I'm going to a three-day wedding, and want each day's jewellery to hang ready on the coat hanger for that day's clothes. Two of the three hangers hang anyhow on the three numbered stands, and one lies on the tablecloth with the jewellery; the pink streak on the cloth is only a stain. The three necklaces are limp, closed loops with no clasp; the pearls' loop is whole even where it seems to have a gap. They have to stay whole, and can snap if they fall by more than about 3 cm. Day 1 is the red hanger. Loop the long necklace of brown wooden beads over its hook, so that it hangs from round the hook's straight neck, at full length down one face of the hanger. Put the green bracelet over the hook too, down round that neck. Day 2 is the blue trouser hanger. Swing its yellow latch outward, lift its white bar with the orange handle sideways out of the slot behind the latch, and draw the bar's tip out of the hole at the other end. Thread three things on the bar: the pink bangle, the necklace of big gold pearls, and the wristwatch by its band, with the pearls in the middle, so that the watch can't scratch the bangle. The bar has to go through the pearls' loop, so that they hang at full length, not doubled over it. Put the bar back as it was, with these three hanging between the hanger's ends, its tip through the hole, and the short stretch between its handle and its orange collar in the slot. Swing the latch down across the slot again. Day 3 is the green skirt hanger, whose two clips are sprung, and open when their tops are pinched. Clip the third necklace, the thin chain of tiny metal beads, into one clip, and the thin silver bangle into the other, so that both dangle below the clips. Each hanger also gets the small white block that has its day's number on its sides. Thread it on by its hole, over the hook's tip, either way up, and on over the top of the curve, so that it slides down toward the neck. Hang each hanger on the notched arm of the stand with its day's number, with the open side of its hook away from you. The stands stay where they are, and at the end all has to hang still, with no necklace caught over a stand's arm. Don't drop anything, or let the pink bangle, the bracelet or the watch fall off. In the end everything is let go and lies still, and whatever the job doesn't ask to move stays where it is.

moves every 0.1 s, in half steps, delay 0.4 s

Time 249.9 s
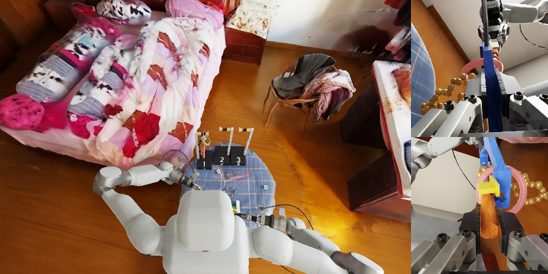C558 R528798313403511521517594530017e628723243 L501798337586511451493406467010e379734335

R499512504503498506490
R499510504
R502510502500498504490
R504510501500498504490e510500549
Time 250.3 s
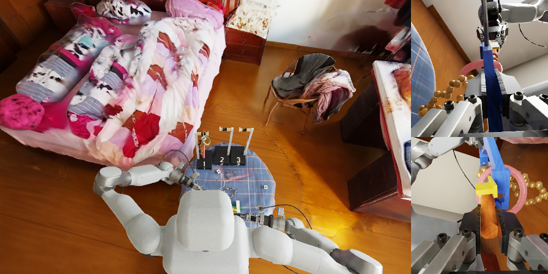C558 R527799314403509521516594531017e629724247 L501798337586511451493406467010e379734335

R504512501500498504490
R504512501501498506490
R504510500
R502510500500498502490
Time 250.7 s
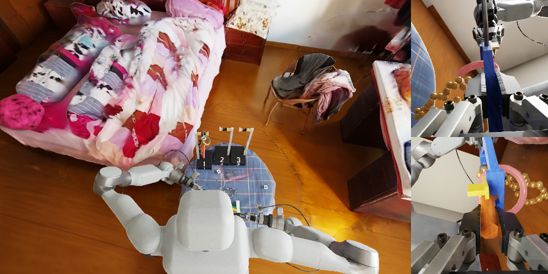C558 R527801315402506520512594532017e632724258 L501798337586511451493406467010e379734335

R502512498500500504490
R502510498
R501506494
R501504496
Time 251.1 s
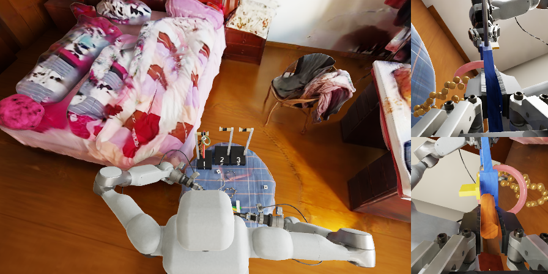C558 R527802315402503519509594533017e633724267 L501798337586511451493406467010e379734335

R501504496
R501504496
R501504496
R501504496
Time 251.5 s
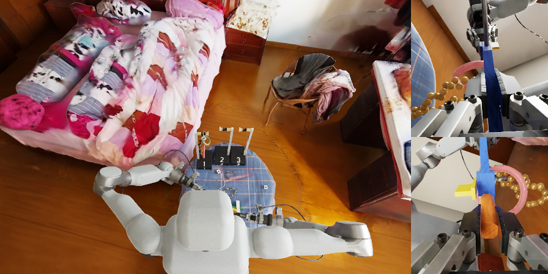C558 R527803316402501519508594533017e633724273 L501798337586511451493406467010e379734335

R501504496
hold
hold
hold
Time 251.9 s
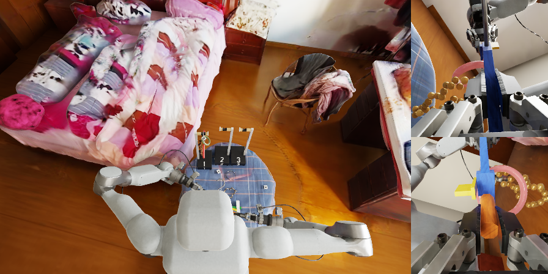C558 R527803315402501519508594533017e633724273 L501799337586511451493406467010e379734335

hold
hold
hold
hold
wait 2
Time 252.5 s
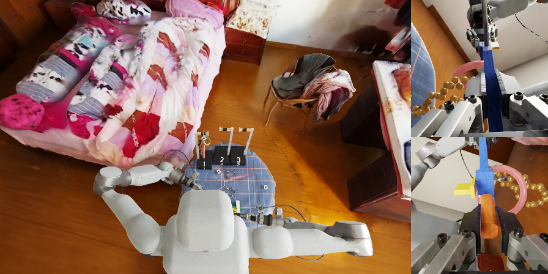C558 R528803315402501519508594533017e633724273 L501799337586511451493406467010e379734335

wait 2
R500500500500498500515
R500500500500500500515
R500500502500500500513
R500500504500502500505
R500500504
R500500504
